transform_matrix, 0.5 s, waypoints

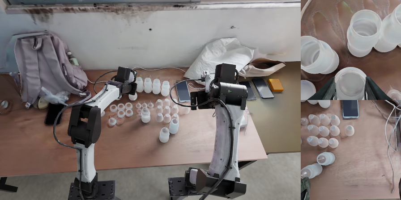R 267 -276 325, 48 -2 -88, 0 -100 2, 98. L 521 47 111, 60 -21 -78, -34 -94 -1, 32. Camera -116 -43 933, 55 -2 -83, -5 -100 -1
right matrix: 0.878 -0.002 0.479 0.267 0.009 -1.000 -0.020 -0.276 0.479 0.022 -0.877 0.325; gripper: 0.098
left matrix: 0.730 -0.335 0.596 0.521 -0.264 -0.942 -0.207 0.047 0.631 -0.006 -0.776 0.111; gripper: 0.032

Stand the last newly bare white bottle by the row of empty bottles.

right matrix: 0.877 -0.001 0.480 0.267 0.009 -1.000 -0.019 -0.276 0.480 0.021 -0.877 0.325
left matrix: 0.732 -0.341 0.590 0.520 -0.272 -0.940 -0.206 0.047 0.625 -0.009 -0.781 0.105; gripper: 0.062
